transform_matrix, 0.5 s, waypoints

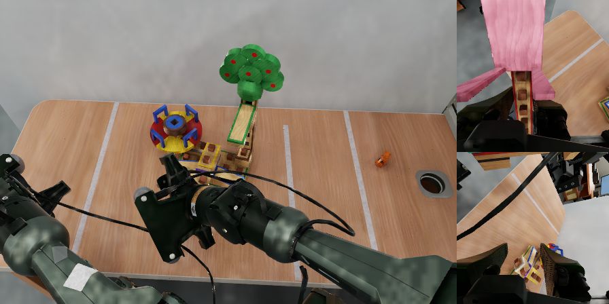R 191 90 132, 41 54 -74, 62 43 66, 57. L 120 322 145, 28 38 -88, 81 -59 0, 31. Camera -112 -31 712, 58 3 -81, 6 -100 0
right matrix: -0.672 0.615 0.413 0.191 0.725 0.432 0.536 0.090 0.151 0.659 -0.736 0.132; gripper: 0.057
left matrix: 0.517 0.811 0.276 0.120 0.715 -0.586 0.383 0.322 0.472 -0.001 -0.882 0.145; gripper: 0.031

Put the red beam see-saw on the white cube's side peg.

right matrix: -0.828 0.262 0.496 0.235 0.430 0.865 0.259 0.045 -0.361 0.428 -0.828 0.104; gripper: 0.058
left matrix: 0.516 0.811 0.277 0.120 0.715 -0.586 0.382 0.322 0.472 0.000 -0.882 0.145; gripper: 0.000
